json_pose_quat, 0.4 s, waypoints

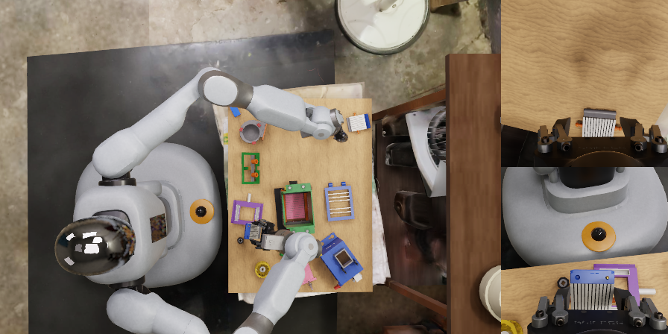R 369 -78 132, -47 12 -88, 24 97 0, 54. L 738 246 77, 42 -1 -91, -14 99 -8, 65. Camera 343 132 1992, 2 1 -100, 99 -12 2
{"right": {"position": [0.369, -0.078, 0.132], "rotation": [0.246, -0.118, -0.962, -0.030], "gripper": 0.054}, "left": {"position": [0.738, 0.246, 0.077], "rotation": [0.215, -0.075, 0.974, -0.023], "gripper": 0.065}}

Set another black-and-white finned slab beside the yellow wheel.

{"right": {"gripper": 0.013}, "left": {"position": [0.759, 0.257, 0.069], "rotation": [0.246, -0.031, 0.969, 0.007], "gripper": 0.066}}
